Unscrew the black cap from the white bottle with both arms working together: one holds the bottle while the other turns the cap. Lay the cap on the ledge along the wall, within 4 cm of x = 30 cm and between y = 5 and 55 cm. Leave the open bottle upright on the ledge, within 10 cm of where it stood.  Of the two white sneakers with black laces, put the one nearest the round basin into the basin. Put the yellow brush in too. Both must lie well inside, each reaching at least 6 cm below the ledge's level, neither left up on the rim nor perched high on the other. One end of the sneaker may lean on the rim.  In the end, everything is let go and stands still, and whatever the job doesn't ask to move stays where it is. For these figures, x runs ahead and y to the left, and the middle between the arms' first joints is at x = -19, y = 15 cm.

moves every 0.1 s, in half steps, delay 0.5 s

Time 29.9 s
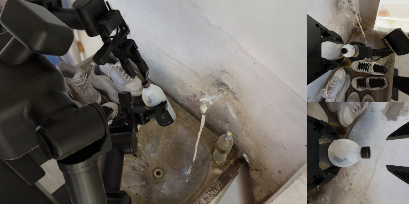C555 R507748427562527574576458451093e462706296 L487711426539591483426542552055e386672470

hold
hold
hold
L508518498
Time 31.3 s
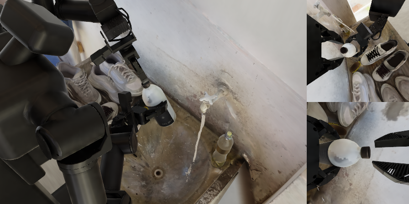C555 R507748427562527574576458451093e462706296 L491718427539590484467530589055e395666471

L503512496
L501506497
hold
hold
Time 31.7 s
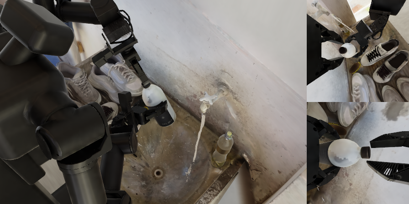C555 R507748427562527574576458451093e462706296 L492720427539590484467531589055e395667471

hold
L501502497500500500460
L501502497500500500460
L500502500500500500460
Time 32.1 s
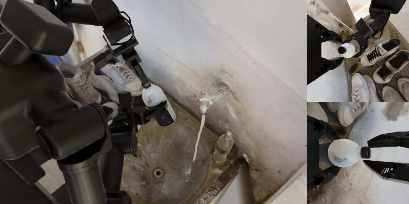C555 R507748427562527574576458451093e462706296 L492721427539590484467531589055e396668470

L500500500500500500470
L500500500500500500470
L500500500500500500470
L500500500481458507490
L500500500465416516490
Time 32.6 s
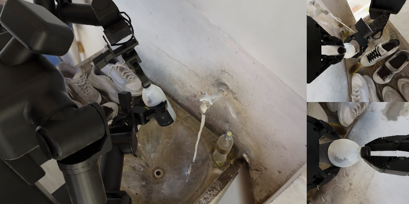C555 R507748427562527574576458451093e462706296 L492721426539590483467531589031e395668470

R496502502 L496504500457404517490
R496502500 L494504496456404516490
L494502496457404517490
L495502491455404518490e501572441
L499500489455404517490e520564438
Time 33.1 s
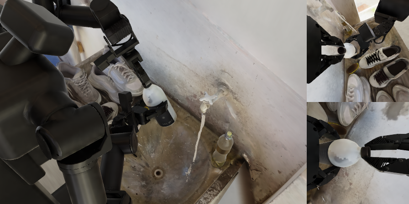C555 R507747427562527574576458451093e462706296 L493721426539591484448536577031e393671469

L500500487455404514490
R503498501 L498494487469434509490
R503496501 L497492486480466506490
L493484490488482504490e520478517
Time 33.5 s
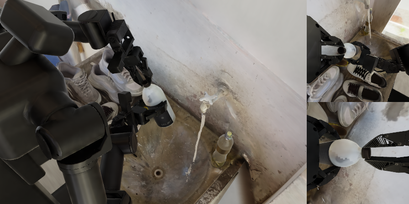C555 R507748427562527574577458451093e462706296 L492721428539591485408539500031e389684461

L490476494491484505490e519468528
L487458505496488502490
L484450508498492501490
L490468507
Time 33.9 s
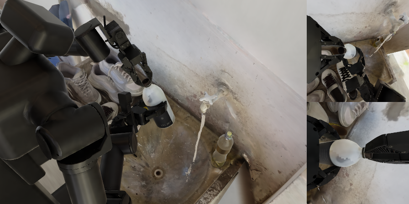C555 R507748427562527574577458451093e462706296 L492721428540590485420526447031e394691454

L500486504e501482515
Le498490510
L499496503
hold
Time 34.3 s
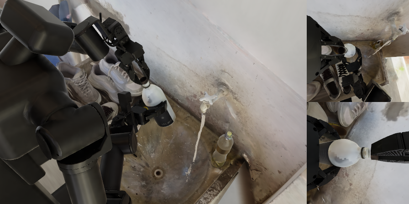C555 R507748427562527574577458451093e462706296 L488715427539591483425521438031e396687457

hold
hold
hold
R513502503502500508490 L489506517495492498490
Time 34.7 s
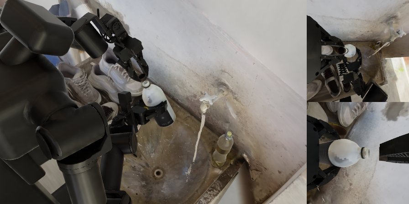C555 R507748427562527574576458451093e462706296 L488713428539591484425521438031e396685459

R525502505506500515490 L477512534492486497490
R539496507509502518490 L465520550490478498490
R545496508510502520490 L458522553487474497490e432518499
R534498505506502512490 L469518536490482498490e449510501
R532498506506500512490 L467518541491482500490
R534502509508500520490 L463520550489478497490
R539498505508502516490 L464520548490478498490
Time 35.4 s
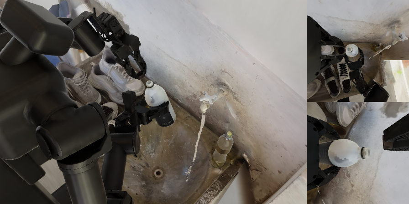C555 R510748428559530575580465450093e463706297 L485714432542589484430521432031e392686459

R538496508509502513490 L461524542488478499490
R534504509508500516490 L461522551487476497490
R533502508507500514490 L463522546490478498490
R530504507505500511490 L462522544490478498490
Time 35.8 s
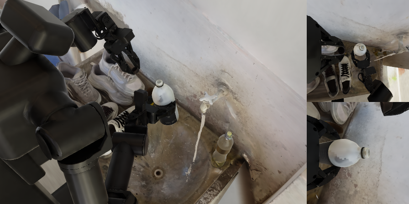C555 R517749429555534576584480449093e465706298 L478717443547587484443516420031e380690457

R524510508505500509490 L462520544487478497490
R522510507505502509490 L466520542488478499490
R512504505503502505490 L481516523494488501490
R507504505 L485512519495490498490
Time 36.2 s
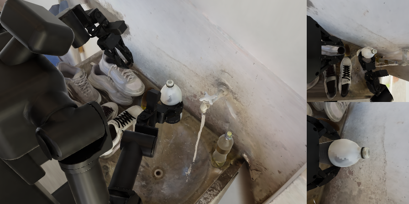C555 R524750431551536578585492448093e467706300 L471721453551585485456511411031e370694453

R505508504 L484510522495490498490
R503510505 L482512523495490498490
R501508506 L487508518496492500490
R500506504 L489508513496492500490
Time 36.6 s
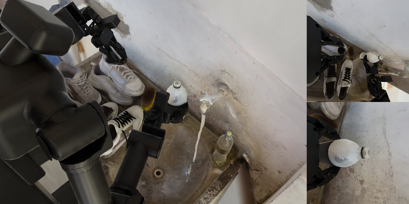C555 R528751432550537578585498447093e468707302 L465724460553584487468505405031e363697448

R499504503 L491506509497494499490e498510483
R499504503 L493506508497494499490
R500506504 L495506507496496500490
R502506504e512498501 L493506508497496499490
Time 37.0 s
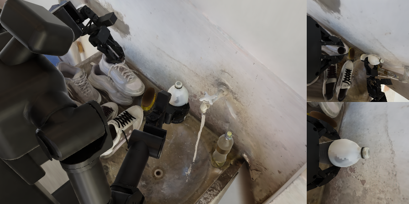C555 R529753433550537578585498447093e468707303 L462725465555583488474503404031e361698445

R502504504501498502490e513498500 L493504508497496499490
R503504501 L496504505
R503502501
hold
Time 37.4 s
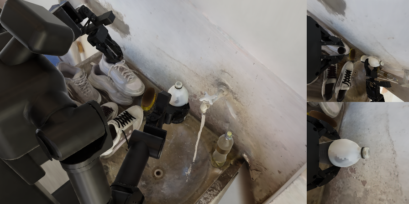C555 R529754433550536579585498447093e468707304 L461726467556582488478501403031e360699443

hold
hold
hold
hold
